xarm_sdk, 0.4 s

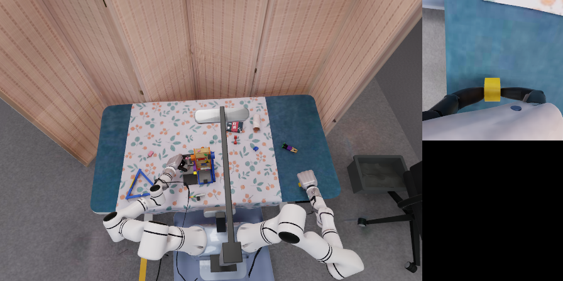R 270 -465 47, 0 -1 -100, 99 13 0, 18, tips -7 99 117, -21 115 146, -26 82 95, -39 82 75, -56 86 66. L 408 141 79, -3 -87 -49, 99 5 -15, 7, tips 12 97 108, 37 113 136, 39 81 90, 54 82 79, 65 87 60. Camera -110 31 1359, 46 -1 -89, -7 -100 -2
right.set_servo_cartesian([270.1, -465.0, 46.5, -179.9, 0.4, 97.4])
right.set_gripper_position(154)
right.move_thumb(-7.0, 98.8, 116.6)
right.move_index(-21.3, 114.7, 146.5)
right.move_middle(-26.5, 81.8, 94.8)
right.move_ring(-39.4, 82.2, 75.4)
right.move_little(-56.5, 86.4, 66.4)
left.set_servo_cartesian([407.6, 140.9, 78.8, -163.5, 59.1, 107.3])
left.set_gripper_position(58)
left.move_thumb(12.5, 96.7, 107.7)
left.move_index(37.4, 113.5, 136.1)
left.move_middle(38.9, 81.3, 89.9)
left.move_ring(54.2, 82.1, 78.7)
left.move_little(65.0, 87.1, 60.2)

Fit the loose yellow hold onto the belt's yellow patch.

right.set_servo_cartesian([270.1, -465.0, 46.5, -179.9, 0.5, 97.4])
right.set_gripper_position(0)
right.move_thumb(-7.1, 98.7, 116.9)
left.set_servo_cartesian([387.3, 138.3, 84.3, -147.4, 55.8, 120.4])
left.set_gripper_position(0)
left.move_thumb(12.5, 96.7, 107.8)
left.move_ring(54.2, 82.1, 78.6)
